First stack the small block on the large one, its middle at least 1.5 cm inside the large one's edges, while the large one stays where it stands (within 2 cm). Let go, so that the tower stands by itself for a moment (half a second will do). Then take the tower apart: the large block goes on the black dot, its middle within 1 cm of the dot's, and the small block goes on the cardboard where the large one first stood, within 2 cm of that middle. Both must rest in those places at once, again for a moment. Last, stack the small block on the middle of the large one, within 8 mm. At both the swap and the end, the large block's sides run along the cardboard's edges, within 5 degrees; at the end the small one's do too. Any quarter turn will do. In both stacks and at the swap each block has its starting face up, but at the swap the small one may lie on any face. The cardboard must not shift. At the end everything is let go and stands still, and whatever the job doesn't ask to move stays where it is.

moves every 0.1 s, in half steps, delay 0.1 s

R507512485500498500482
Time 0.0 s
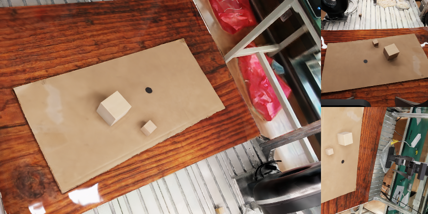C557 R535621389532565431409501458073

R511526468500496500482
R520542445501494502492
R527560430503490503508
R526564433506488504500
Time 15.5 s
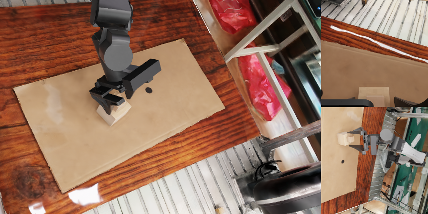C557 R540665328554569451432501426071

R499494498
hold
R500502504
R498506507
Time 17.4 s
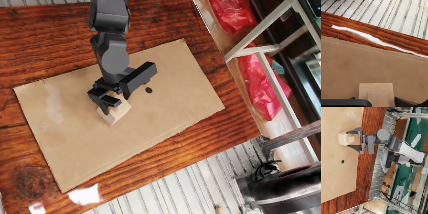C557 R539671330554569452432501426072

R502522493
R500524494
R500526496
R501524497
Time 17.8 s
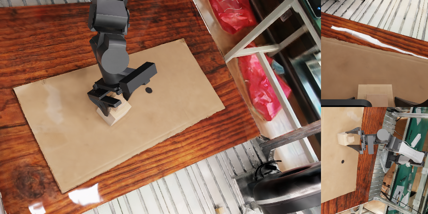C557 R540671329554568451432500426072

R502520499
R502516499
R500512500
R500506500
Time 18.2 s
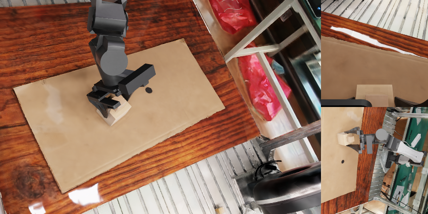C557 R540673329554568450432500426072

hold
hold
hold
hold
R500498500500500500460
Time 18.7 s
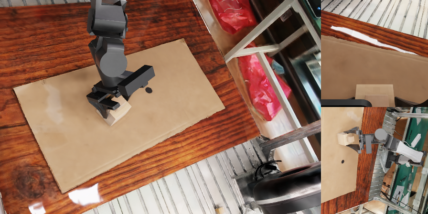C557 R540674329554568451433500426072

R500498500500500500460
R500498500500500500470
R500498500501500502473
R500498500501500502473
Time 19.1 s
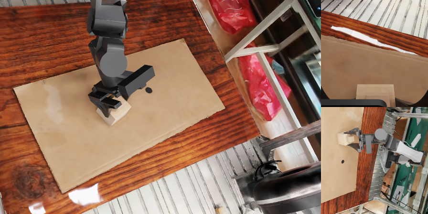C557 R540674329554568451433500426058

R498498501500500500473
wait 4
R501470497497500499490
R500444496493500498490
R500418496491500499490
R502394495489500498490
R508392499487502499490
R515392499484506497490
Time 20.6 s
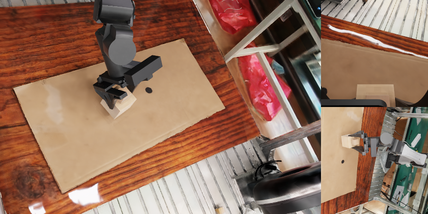C557 R542667333552569450430501428058

R576442537485524493490
R572436533482528492490
R547430510479526491490
R547426506477526490490
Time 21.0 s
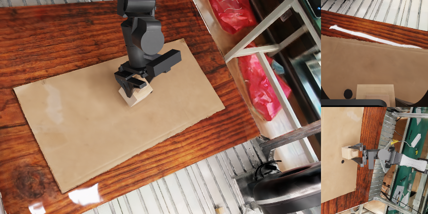C557 R555669345548572450426502433058

R550430509477528490490
R553438516479528489490
R560442524481524488490
R548458514485520489490
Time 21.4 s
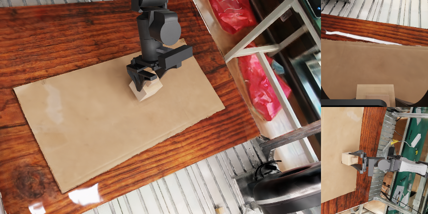C557 R562669350543571445421501439058

R530470499486520490490
R514470486486518492490
R506480483487514494490
R505488485489510493490
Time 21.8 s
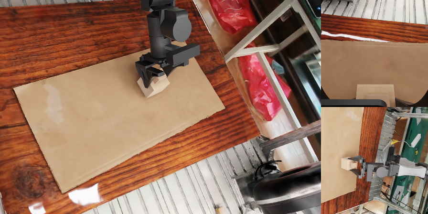C557 R567670353541571443418501443058

R507496489490508495490
R507502491492508495490
R507504491492506497490
R509508490494506496490
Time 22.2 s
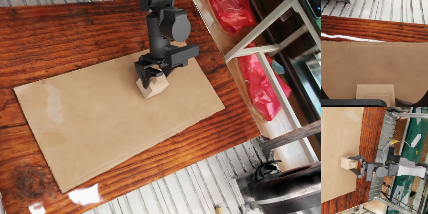C557 R566671353540570441417501444058

R508510493494506496490
R508512493495506498490
R508506493494504496490
R507498491492504497490
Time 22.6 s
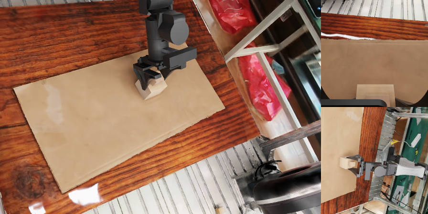C557 R566673353540571442417501445058

R508498493492504497490
R506498493494504496490
R506498493494504496490
R507498495495504498490
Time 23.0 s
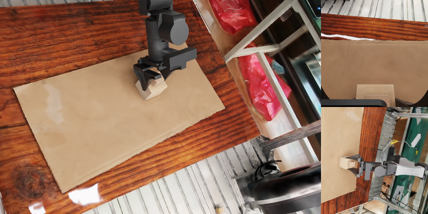C557 R566674353540570441417501445058

R507498495495504498490
R505498496
R503498497
R501498497
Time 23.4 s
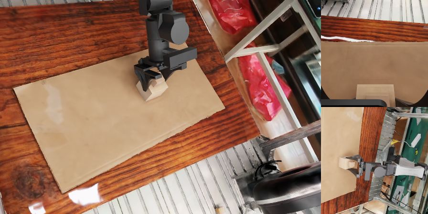C557 R567674352540569439416500446058

hold
hold
hold
hold
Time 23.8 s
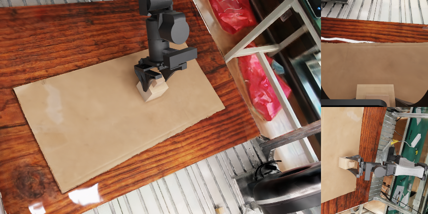C557 R567673352540568438416500446058

R501498502500500500517
R501500502500500500517
R501500502500500500516
hold
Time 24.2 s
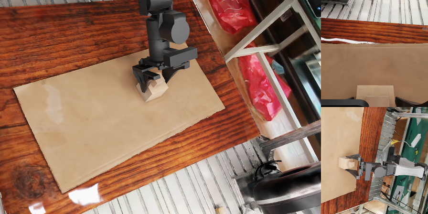C557 R568673351540567438416500446075

R498502505
R496504506
R495504504
R497502503
R495482504
R495462504
R493448503
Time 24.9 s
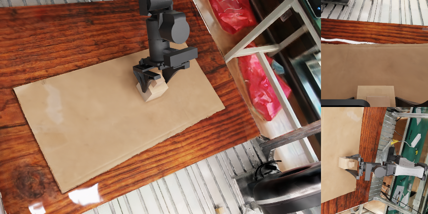C557 R567673352540568438416500446074

R490432502
R494426496
R499424487494500496500
R501434487494500496500
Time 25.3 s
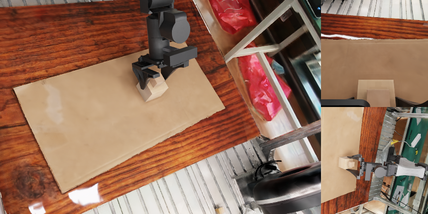C557 R566672354539570440416500446074

R499446487495500498500
R496452491
R496452491
R498454490494500496500
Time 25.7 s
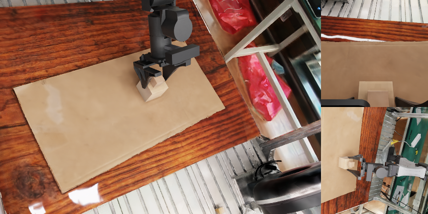C557 R566670353538571441416500446074

R501464491494500496500
R500482496
hold
R496512501
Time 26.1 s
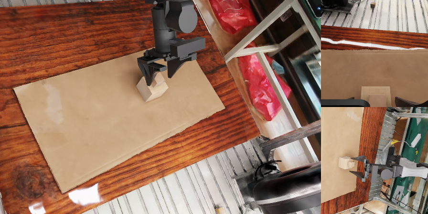C557 R567663352540567438416500446074

R496512501
R496512501
R497510499
R498510501
R498510501
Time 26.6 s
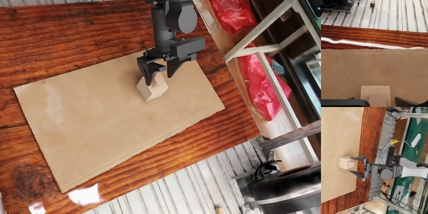C557 R567663352540568438416500446074

R498510501
R498510501
R500510500
R501510502
R501510502
R501510502501500502460
R501508502501500502460
R501508502501500502460
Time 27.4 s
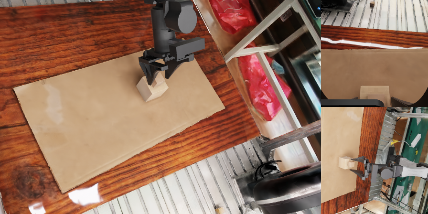C557 R567663352540568438416500447039

R501508502501498502467
R501508502503498501479
R501508502503498501480
R501508502501498502481
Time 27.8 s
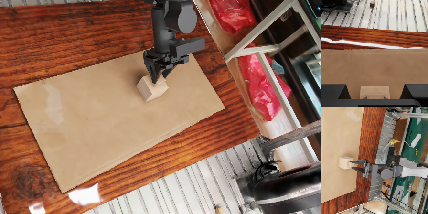C557 R567663352540568438416500446025

R501508502501500502481
R501508502
R498508501
R498508501
R498508501
R501508502
R501508502
R499506503
R498508501
R498506501
R499506503
R499506503
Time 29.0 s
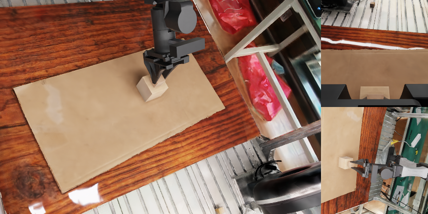C557 R567663352540567438416500446025

R499506503
R499506503
R499474503499500498490
R500440500494500496490
R499410503492500495490
R499380503489500493490
R492384495489500493490
R485388484488500492490
R471398462484500491490
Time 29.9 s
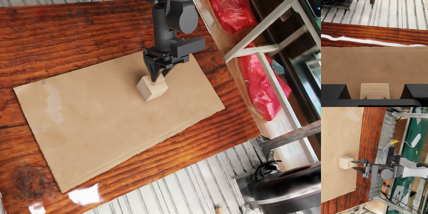C557 R566663353538571440416500446025

R454406445484500491490
R443420434484498491490
R443436429485496493490
R459450443487494494490
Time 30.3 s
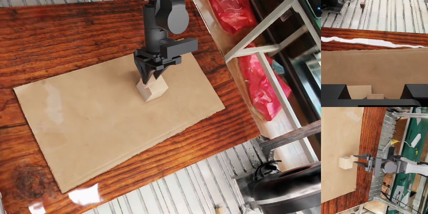C557 R555658344537569438414500449025

R465472447492492495490
R466480449492492497490
R469474447492492495490
R464478445490494495490
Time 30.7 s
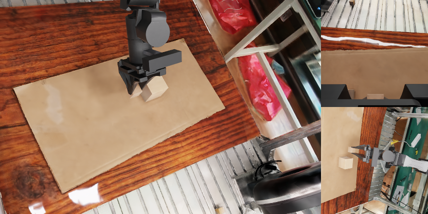C557 R548664338536571439414500448025

R464484443487494494490
R472482449487494494490
R483488455485494493490
R496480455482494492490
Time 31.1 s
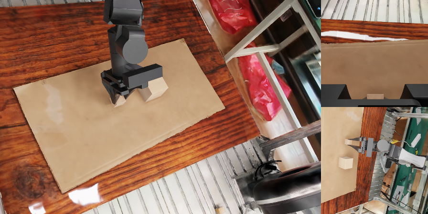C557 R540673334535574443414501449025

R506472453478494491490
R508466452478494491490
R506462455478496491490
R506468459480498493490
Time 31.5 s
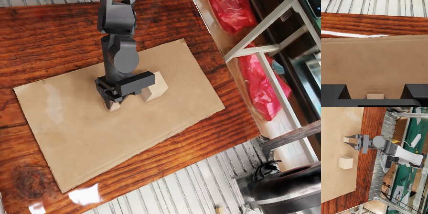C557 R539678333537574444415502447025

R504474466483498494490
R504478471485498495490
R503484475486498497490
R503490480488498496490
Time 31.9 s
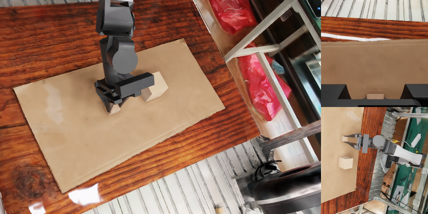C557 R540678331538572441415501447025

R502496482490498497490
R501496487492498497490
R501496491495500498490
R500496494
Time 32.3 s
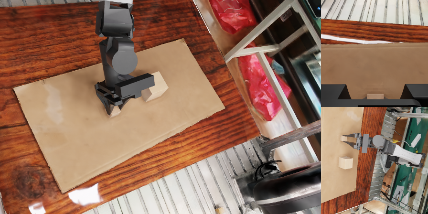C557 R540678329539570439416500447025

R498496494
R498496494
R500496494
R499496496
R499496496
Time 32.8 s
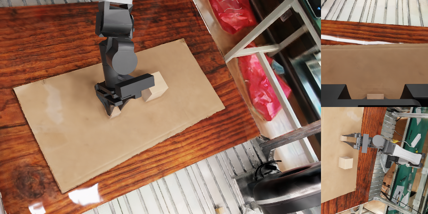C557 R540678328539569439416500446025

R499496498
R497496499
hold
R498496501
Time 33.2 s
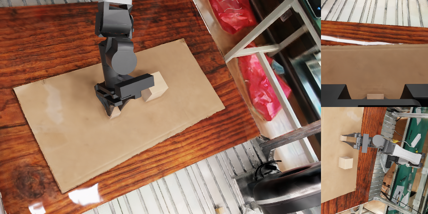C557 R540678328539569439416500446025

hold
hold
hold
hold
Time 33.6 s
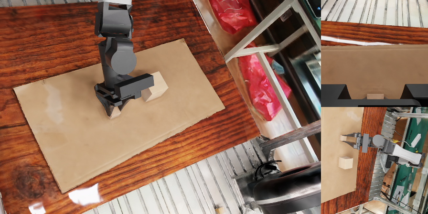C557 R540678328540568439416500446025

R498496501500500500527
R498496501500500500527
R501496502500500500525
R503490497
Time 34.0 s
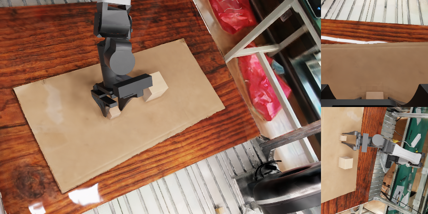C557 R539680329539569439415501447051

R504486494
R504486494
R504486494
R504486494
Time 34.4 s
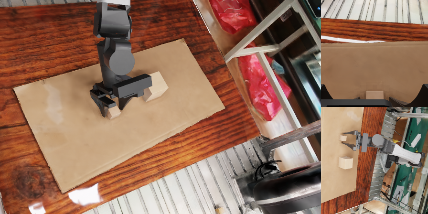C557 R539680329539569439415501447052

R504488494
R504488494
R504488494
R502488495
R502488495
R502488495
R502488495
R500492496
R499494498
hold
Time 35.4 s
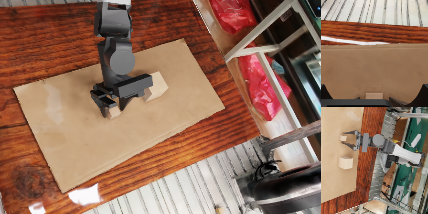C557 R539679328539568439415500447052

hold
R501498502500500500460
R500498500500500500460
R500498500500500500467
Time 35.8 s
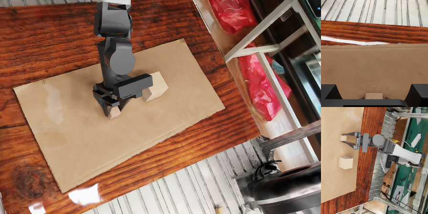C557 R539679328539568439415501447032

R500498500500500500480
R500498500500500500481
R500498500500500500481
hold
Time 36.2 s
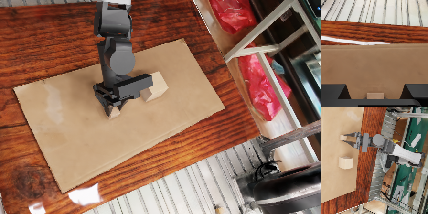C557 R539679328539568439415501447025

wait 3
R501468497496500500490
R502438493491500499490
R502408493489500498490
R500380489484500497490
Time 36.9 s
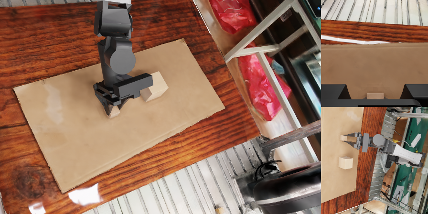C557 R539676329539569439415501447025

R509370496486500497490
R516376509489500498490
R532402533
R550428554
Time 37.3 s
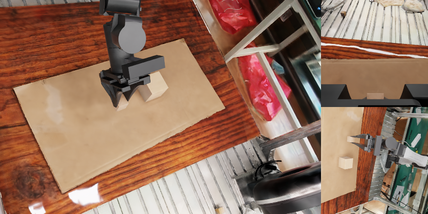C557 R540658327540563434416498446025

R569454568
R573470573506502498490
R553490566508504499490
R544504565510506498490
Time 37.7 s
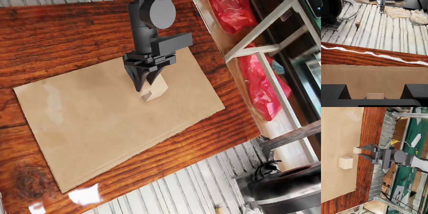C557 R552647335543561434418497443025

R544510565508508499490
R537512559509508501490
R546508560506506500490
R549504556504506499490
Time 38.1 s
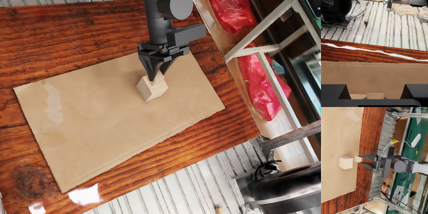C557 R559646344543563436418499443025

R530508544504508499490
R521524533504508500490
R513540523507508502490
R507542519507508502490
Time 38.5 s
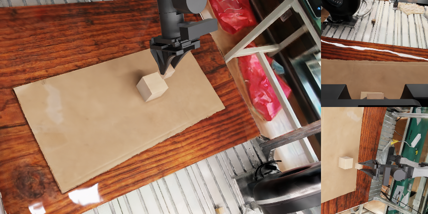C557 R565646350543564437417500444025

R508546514507506502490
R506550511505504502490
R505556507505504502490
R504558505505504502490
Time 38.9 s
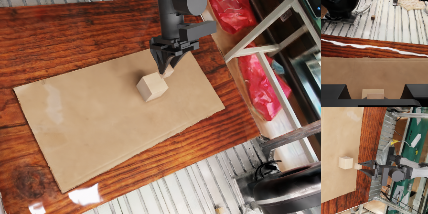C557 R566649351541566437417500445025

R507556502
R508556499
R508560499504502500490
R508564499
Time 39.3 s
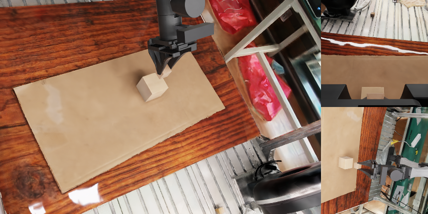C557 R565651352541567438416500445025

R508560499
R509554501
R509548501
R509546501
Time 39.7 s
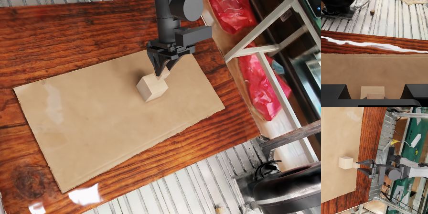C557 R565653352540567438416500445025

R509546501
R507546502
R507542502
R504524500
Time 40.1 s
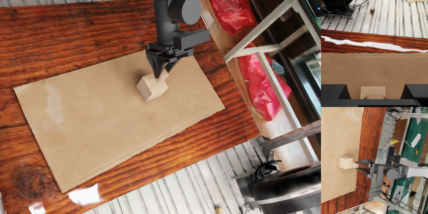C557 R566658352540569439416501446025

R505504496
R504490494
R500490496
R499494498
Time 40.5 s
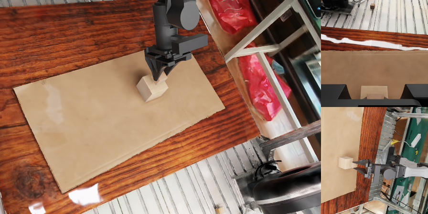C557 R566659352540568439416501446025

R498494501
R499496503
R498496501
R499496503
R498496501
R498496501
R499496503
R499496503
R499496503
hold
R501500502
R503506501
R503510501
R503516503
R503522503
R504526500
R505522496
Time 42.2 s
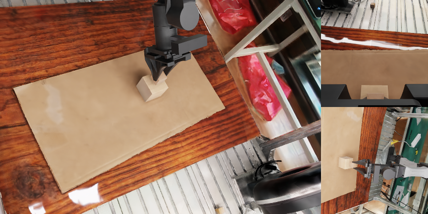C557 R566661352540569439416501446025

R506516493
R504514494
R505516496
R503518497
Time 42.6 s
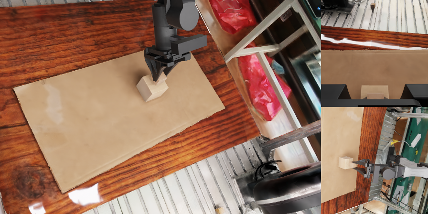C557 R566661352540568439416501446025

R503516497
R504516499
R502514499
R501508502
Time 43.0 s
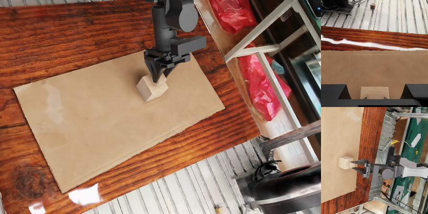C557 R567662352540568438416501446025

hold
hold
hold
R500498500500500500540
